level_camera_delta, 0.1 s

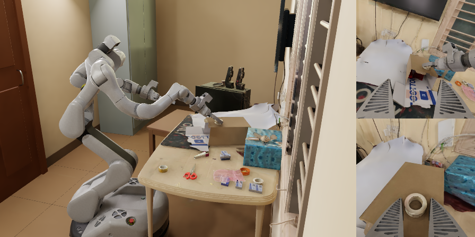R 265 734 1977, 71 64 29, 37 0 -93, 66. L -28 648 2096, 94 32 -11, -1 -30 -95, 119. Camera 894, 0 34 94, 100 0 0

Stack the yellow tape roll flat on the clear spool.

R497493500500500500501
